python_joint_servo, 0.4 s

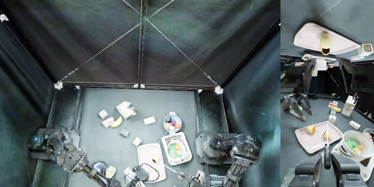R joints 74 7 43 -56 80 129, -170 -241 110, 51 71 -49, 85 -47 21, 12. L joints -33 36 -5 56 64 -109, -148 -39 81, 55 -53 -64, 69 73 0, 52. Camera -226 18 1241, 44 -2 -90, 2 -100 3
right.servo_j([1.297, 0.120, 0.742, -0.975, 1.395, 2.249])
right.gripper.move(0.012)
left.servo_j([-0.574, 0.621, -0.093, 0.976, 1.114, -1.896])
left.gripper.move(0.052)

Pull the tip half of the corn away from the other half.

right.servo_j([1.644, 0.236, 0.856, -0.864, 1.358, 2.245])
right.gripper.move(0.000)
left.servo_j([-0.686, 0.506, 0.002, 0.929, 1.204, -1.917])
